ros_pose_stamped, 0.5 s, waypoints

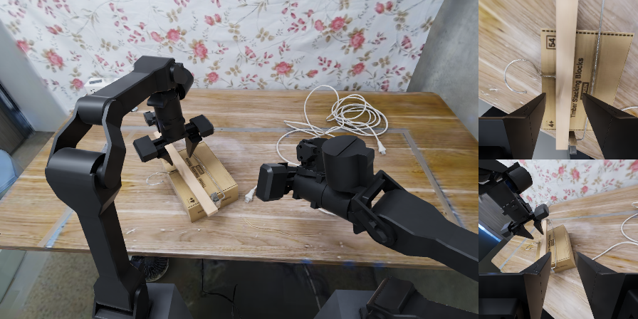R 233 -32 210, 70 61 -37, 45 -78 -44, 32. L 339 197 127, 0 0 -100, 58 -82 0, 46. Camera -133 19 627, 68 3 -73, 4 -100 -1
right_pose: {position: {x: 0.2332, y: -0.0322, z: 0.2105}, orientation: {x: -0.823, y: -0.095, z: -0.460, w: 0.318}}
right_gripper: {position: 0.0317}
left_pose: {position: {x: 0.3391, y: 0.1974, z: 0.1267}, orientation: {x: -0.953, y: -0.304, z: -0.001, w: 0.002}}
left_gripper: {position: 0.0463}

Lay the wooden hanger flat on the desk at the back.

right_pose: {position: {x: 0.2332, y: -0.0322, z: 0.2106}, orientation: {x: -0.824, y: -0.095, z: -0.460, w: 0.318}}
left_pose: {position: {x: 0.3396, y: 0.1961, z: 0.0896}, orientation: {x: -0.953, y: -0.304, z: -0.001, w: 0.001}}
left_gripper: {position: 0.0478}
